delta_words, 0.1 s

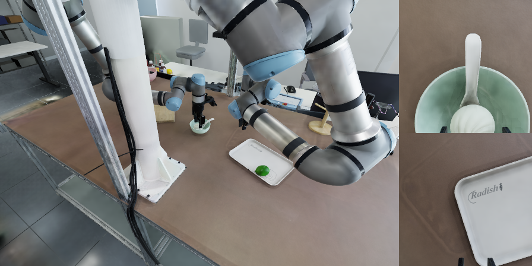R 232 622 854, 0 100 0, 40 0 -92, 29. L -10 727 1020, -1 100 0, 42 0 -91, 68. Camera 788, 0 62 79, 100 0 0

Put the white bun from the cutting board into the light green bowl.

R right 0 tipaway 0 open 1 L left 11 up 65 away 4 tipaway 0
